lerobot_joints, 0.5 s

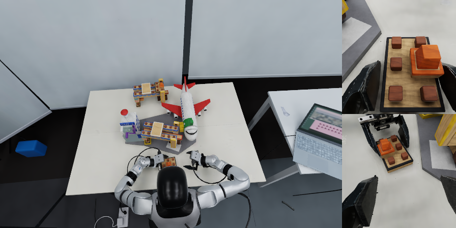R joints -41 -83 65 -15 56 -10 28, 241 -94 75, 28 82 -50, 95 -33 0, 78. L joints -36 49 -45 5 -28 4 -46, 253 22 18, 7 -87 -49, -100 -8 -1, 68. Camera -83 6 1153, 52 -3 -85, -9 -100 -2
{"right_j1.pos": -40.6, "right_j2.pos": -82.7, "right_j3.pos": 65.4, "right_j4.pos": -14.7, "right_j5.pos": 56.4, "right_j6.pos": -10.1, "right_j7.pos": 27.7, "right_grip.pos": 98, "left_j1.pos": -35.7, "left_j2.pos": 48.6, "left_j3.pos": -45.2, "left_j4.pos": 5.0, "left_j5.pos": -28.3, "left_j6.pos": 3.9, "left_j7.pos": -45.7, "left_grip.pos": 85}

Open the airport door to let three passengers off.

{"right_j1.pos": -40.6, "right_j2.pos": -82.7, "right_j3.pos": 65.4, "right_j4.pos": -14.7, "right_j5.pos": 56.4, "right_j6.pos": -10.1, "right_j7.pos": 27.7, "right_grip.pos": 100, "left_j1.pos": -36.0, "left_j2.pos": 48.6, "left_j3.pos": -45.7, "left_j4.pos": 3.7, "left_j5.pos": -28.2, "left_j6.pos": 5.4, "left_j7.pos": -45.1, "left_grip.pos": 64}
